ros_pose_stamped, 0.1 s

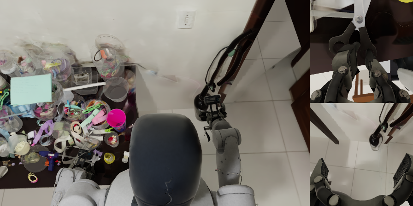R 461 -236 195, 80 14 -58, 18 -98 0, 121. L 153 352 36, 22 -4 -98, -17 -99 0, 9. Camera -29 -1 1345, 41 2 -91, 2 -100 -2
right_pose: {position: {x: 0.4613, y: -0.2359, z: 0.1949}, orientation: {x: -0.885, y: -0.082, z: -0.457, w: 0.040}}
right_gripper: {position: 0.1206}
left_pose: {position: {x: 0.1534, y: 0.3524, z: 0.0359}, orientation: {x: 0.990, y: -0.083, z: 0.110, w: 0.012}}
left_gripper: {position: 0.0087}

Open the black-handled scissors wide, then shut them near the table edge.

left_pose: {position: {x: 0.1457, y: 0.3664, z: 0.0351}, orientation: {x: 0.981, y: -0.161, z: 0.103, w: 0.018}}
left_gripper: {position: 0.0000}
